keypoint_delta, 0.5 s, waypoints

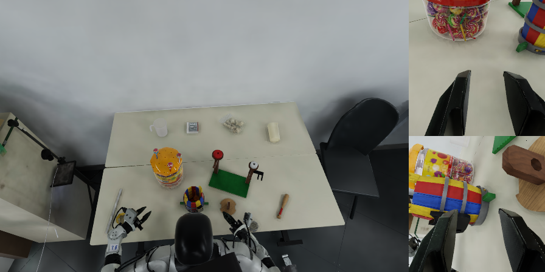R 102 1094 304, -59 16 79, 33 94 6, 36. L -269 1080 317, 59 32 74, 79 -6 -61, 29. Camera 1159, 0 82 57, 100 0 0

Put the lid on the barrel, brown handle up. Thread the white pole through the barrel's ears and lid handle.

R501494497517525513535506515 L443502462460511535439509518
